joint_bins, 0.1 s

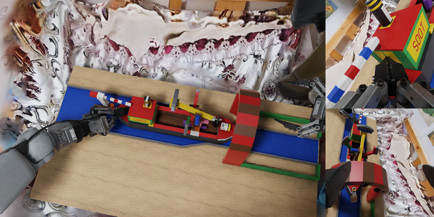R joints 48 4 -74 106 52 -5 -50, 492 -212 470, 46 73 -50, 87 -25 43, 91. L joints 6 -28 57 -81 -34 -28 18, 578 180 205, 55 -76 -35, -79 -34 -51, 0. Camera 106 59 1290, 40 1 -92, 3 -100 0

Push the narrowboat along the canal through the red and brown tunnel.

128 128 128 128 128 128 128 232 128 128 128 127 128 129 127 0
